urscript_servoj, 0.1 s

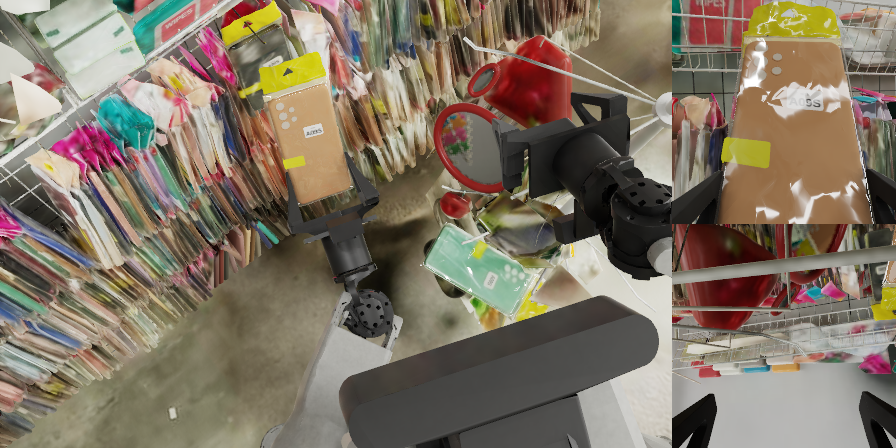R joints -10 -67 18 155 66 25 83, 387 -213 1103, 78 2 -62, 0 100 4, 89. L joints -11 13 -40 -99 -5 -16 -45, 483 7 838, 98 2 21, 2 -100 0, 83. Camera 147 92 1940, 23 -7 -97, -31 -95 0
servoj([-0.1800, -1.1704, 0.3208, 2.7098, 1.1501, 0.4399, 1.4428]) # right
rq_move(2) # right
servoj([-0.1869, 0.2303, -0.6918, -1.7260, -0.0901, -0.2864, -0.7777]) # left
rq_move(20) # left

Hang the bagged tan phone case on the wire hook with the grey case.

servoj([-0.1555, 0.2081, -0.7079, -1.6970, -0.0941, -0.2779, -0.8419]) # left
rq_move(40) # left
